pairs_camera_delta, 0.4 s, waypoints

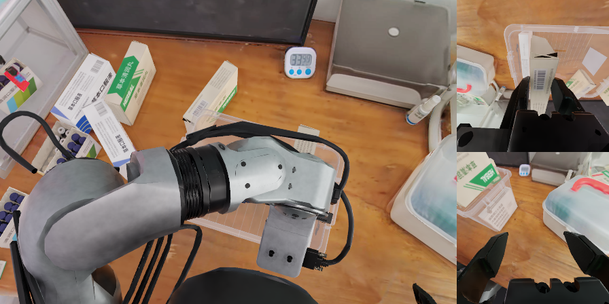R 306 186 499, -19 -54 82, 98 -14 13, 82. L 87 66 496, 11 21 97, -96 -25 16, 30. Camera 722, 0 -33 -94

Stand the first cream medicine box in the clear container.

R: position x=+0 y=+0 z=+0 | L: position x=+3 y=+27 z=+68 rotation rx=+0.4 ry=-0.5 rz=+0.6 grip=-30
